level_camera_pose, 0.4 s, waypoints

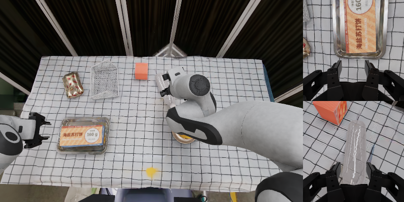R 99 752 357, -18 91 38, 91 0 41, 51. L -443 706 139, 11 98 17, 0 17 -99, 46. Camera 855, 1 93 37, 100 -1 0
R525688339482591538591500541051 L389677285511598517500517401046

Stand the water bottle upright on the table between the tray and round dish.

R523699344485591539593500536085 L389677285511598517499517401046
